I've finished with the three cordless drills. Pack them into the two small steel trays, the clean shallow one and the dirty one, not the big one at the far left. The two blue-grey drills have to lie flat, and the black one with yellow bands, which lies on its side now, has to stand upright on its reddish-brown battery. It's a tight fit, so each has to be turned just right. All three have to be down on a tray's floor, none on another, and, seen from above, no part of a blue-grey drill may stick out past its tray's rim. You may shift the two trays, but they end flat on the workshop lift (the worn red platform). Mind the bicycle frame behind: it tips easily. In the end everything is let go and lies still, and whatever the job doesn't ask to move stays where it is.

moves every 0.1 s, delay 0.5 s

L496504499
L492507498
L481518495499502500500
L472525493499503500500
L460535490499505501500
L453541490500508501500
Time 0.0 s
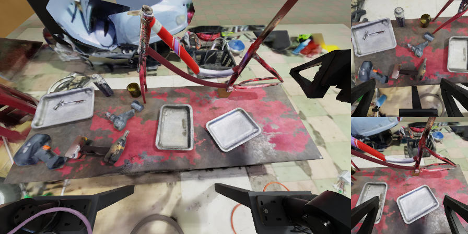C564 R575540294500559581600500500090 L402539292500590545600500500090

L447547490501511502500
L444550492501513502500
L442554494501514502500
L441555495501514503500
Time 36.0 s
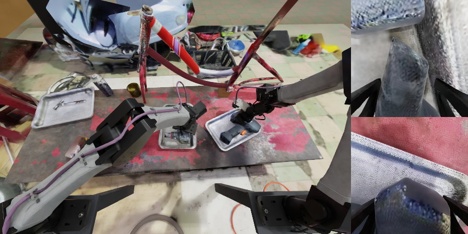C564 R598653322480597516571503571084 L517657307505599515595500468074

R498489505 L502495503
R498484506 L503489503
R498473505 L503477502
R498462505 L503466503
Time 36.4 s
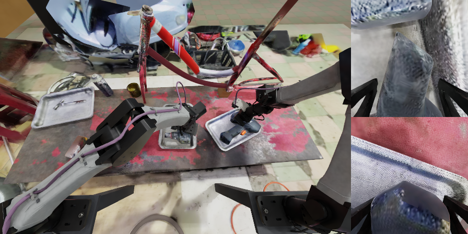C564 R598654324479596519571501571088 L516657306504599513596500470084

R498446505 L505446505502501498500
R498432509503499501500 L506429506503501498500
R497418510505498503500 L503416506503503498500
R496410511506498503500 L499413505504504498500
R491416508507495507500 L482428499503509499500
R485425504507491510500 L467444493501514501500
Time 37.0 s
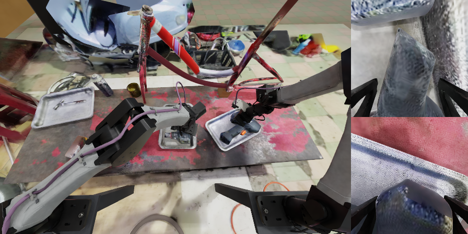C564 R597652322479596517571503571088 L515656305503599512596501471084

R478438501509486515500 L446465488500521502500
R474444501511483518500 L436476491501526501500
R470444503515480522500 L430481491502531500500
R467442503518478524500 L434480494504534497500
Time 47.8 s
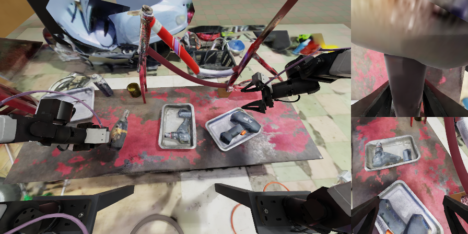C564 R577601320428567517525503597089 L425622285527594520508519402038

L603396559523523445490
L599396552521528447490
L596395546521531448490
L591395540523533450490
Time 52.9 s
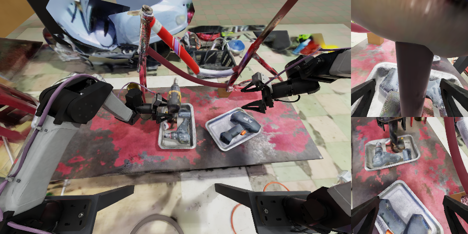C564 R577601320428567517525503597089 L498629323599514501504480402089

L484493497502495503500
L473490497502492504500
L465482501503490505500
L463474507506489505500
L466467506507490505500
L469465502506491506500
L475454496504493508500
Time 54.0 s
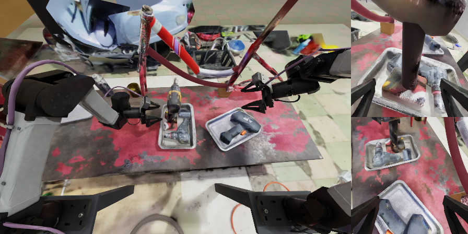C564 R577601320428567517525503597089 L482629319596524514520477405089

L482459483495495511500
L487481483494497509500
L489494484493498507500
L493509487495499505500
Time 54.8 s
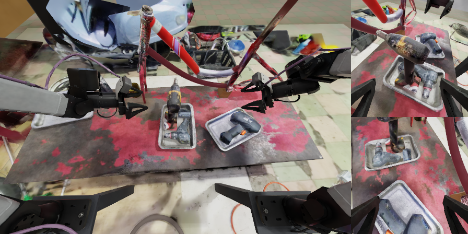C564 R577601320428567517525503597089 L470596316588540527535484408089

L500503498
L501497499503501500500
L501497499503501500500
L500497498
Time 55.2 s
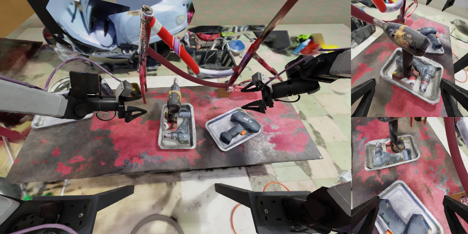C564 R577601320428567517525503597089 L469601314586544525537481409089

L501497498
L501497498
L501497498
L501497498
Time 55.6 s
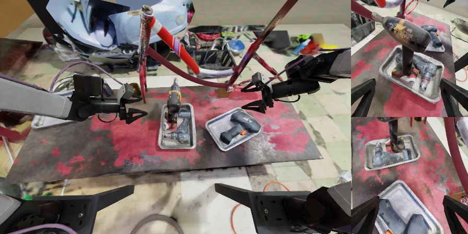C564 R577601320428567517525503597089 L469603313586545525537480409089

L501497498
L501497498
L501497498
L501496499
L501496500
L501496500
L501496500
L501496500
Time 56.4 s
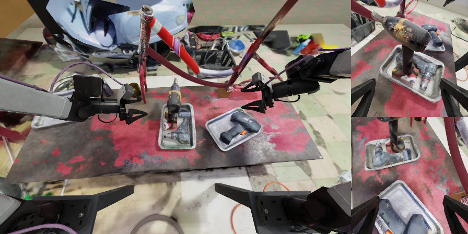C564 R577601320428567517525503597089 L469604313586545525537481409089

L501496500
L501496500
L501496500
L501496500
L501496500
L501496500
L501497500
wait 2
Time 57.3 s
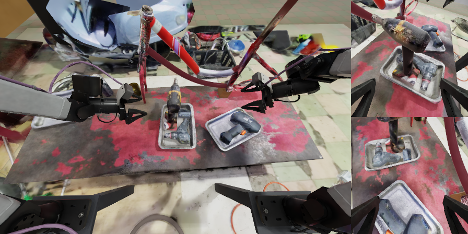C564 R577601320428567517525503597089 L469603313586544526536483408089

done
